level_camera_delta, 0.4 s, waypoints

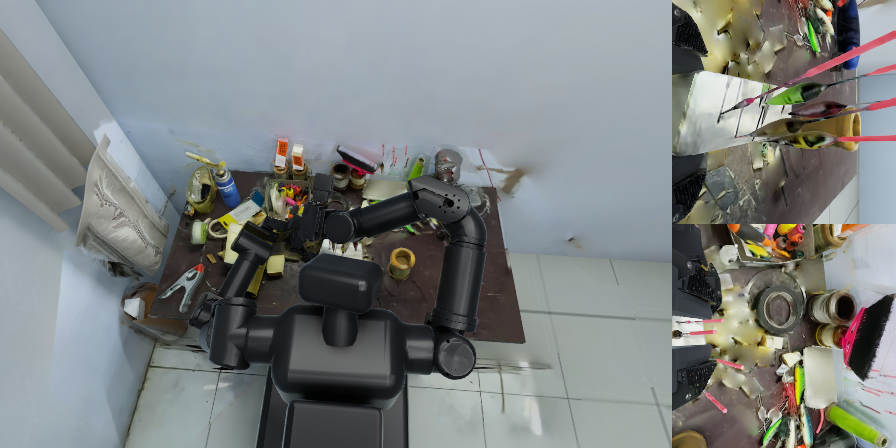R -6 1019 610, 21 83 53, 96 -7 -26, 24. L -17 1224 600, 86 50 -10, -11 0 -99, 63. Camera 1260, 1 86 50, 100 -1 0

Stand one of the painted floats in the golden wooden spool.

R503510507500500500476 L500500500500500500459
